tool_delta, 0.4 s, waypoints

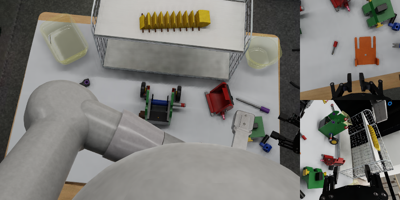R 318 844 213, -83 22 51, 7 -87 49, 56. L 178 915 123, 7 96 26, 97 0 -25, 16. Camera 1021, 0 95 32, 100 0 0

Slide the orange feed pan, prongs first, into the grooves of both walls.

R500500500500500500501 L482508521500500500501
